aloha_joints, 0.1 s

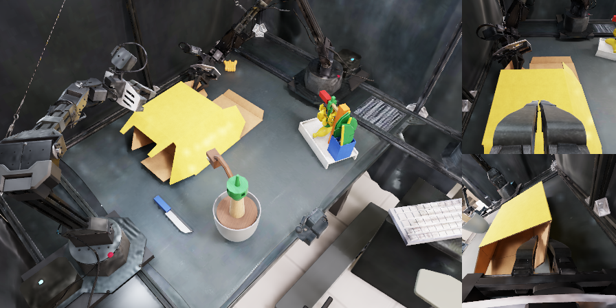R joints -59 32 23 -85 -63 66, 288 -74 51, -17 92 -34, 89 0 -45, 8. L joints 52 -15 38 -66 44 91, 204 123 232, 0 -85 -53, -100 -1 0, 0. Camera -510 512 918, 45 -44 -78, -71 -71 0
[0.905, -0.262, 0.655, -1.151, 0.770, 1.585, 0.00, -1.026, 0.561, 0.396, -1.489, -1.106, 1.146, 0.12]

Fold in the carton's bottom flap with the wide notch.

[0.905, -0.262, 0.655, -1.151, 0.770, 1.585, 0.00, -0.990, 0.471, 0.497, -1.423, -1.037, 0.957, 0.00]
